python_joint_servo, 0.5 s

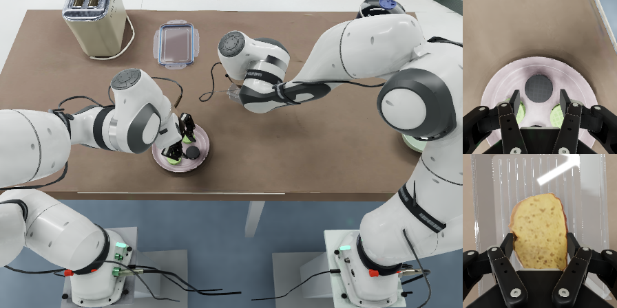R joints 7 22 33 -114 -46 131 101, 523 -65 22, 32 -22 -92, -52 -85 3, 71. L joints -32 -26 -13 -163 -32 146 98, 282 138 48, 2 -27 -96, -91 39 -13, 56. Camera -167 9 911, 45 0 -89, 1 -100 1
right.servo_j([0.116, 0.393, 0.579, -1.994, -0.795, 2.287, 1.761])
right.gripper.move(0.071)
left.servo_j([-0.562, -0.446, -0.231, -2.847, -0.552, 2.546, 1.709])
left.gripper.move(0.056)

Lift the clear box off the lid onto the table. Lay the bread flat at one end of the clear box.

right.servo_j([0.109, 0.376, 0.587, -1.997, -0.778, 2.275, 1.744])
right.gripper.move(0.081)
left.servo_j([-0.434, -0.378, -0.421, -2.701, -0.253, 2.375, 1.400])
